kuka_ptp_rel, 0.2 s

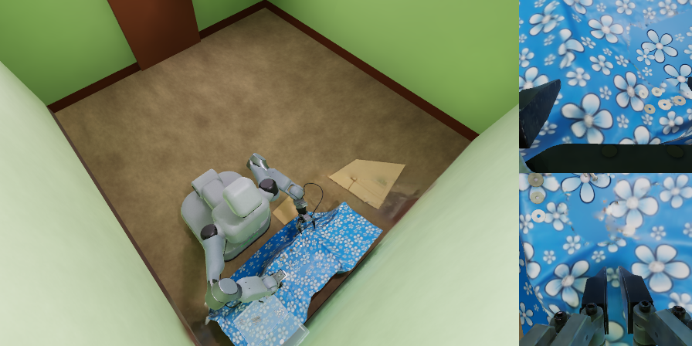R joints -120 -68 61 111 87 -17 -15, 384 -34 86, 2 34 -94, 100 -6 0, 11. L joints 121 -72 -71 -135 -26 29 34, 295 320 108, 77 -26 -59, -29 -96 4, 101. Camera 440 -253 1860, -36 31 -88, 66 76 0

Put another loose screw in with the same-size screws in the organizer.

R: PTP_REL {A1 -2.65, A2 -4.67, A3 1.85, A4 -3.49, A5 -2.37, A6 1.07, A7 -2.82}
R: GRIP(11.6)
